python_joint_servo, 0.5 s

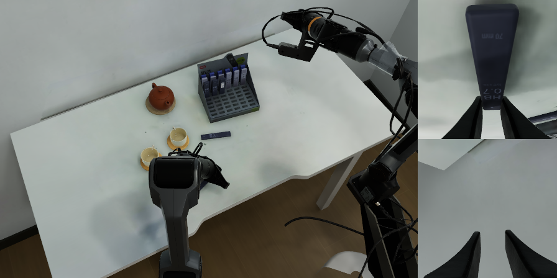R joints 26 84 -74 -54 41 -100, 445 -296 337, 82 -30 -49, 47 84 27, 26. L joints -19 105 -39 -85 18 -62, 265 79 23, 19 -48 -85, 94 34 1, 17. Camera -250 365 1123, 48 -25 -84, -46 -89 0
right.servo_j([0.450, 1.461, -1.285, -0.940, 0.716, -1.747])
right.gripper.move(0.026)
left.servo_j([-0.328, 1.841, -0.682, -1.481, 0.309, -1.088])
left.gripper.move(0.017)

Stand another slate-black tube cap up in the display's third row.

right.gripper.move(0.025)
left.servo_j([-0.327, 1.854, -0.661, -1.524, 0.305, -1.031])
left.gripper.move(0.031)
